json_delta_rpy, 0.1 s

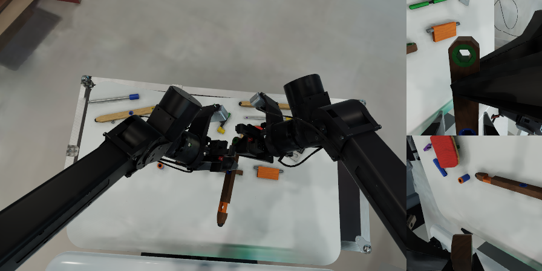R 327 -62 186, -13 67 -73, -13 -74 -66, 12. L 294 -42 189, -15 -74 -66, -6 -66 75, 30. Camera 226 3 759, 22 1 -98, 7 -100 0

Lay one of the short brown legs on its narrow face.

{"right": {"grip": 0.00}, "left": {"position": {"x": 1.8, "y": 7.9, "z": 7.2}, "grip": 0.35}}
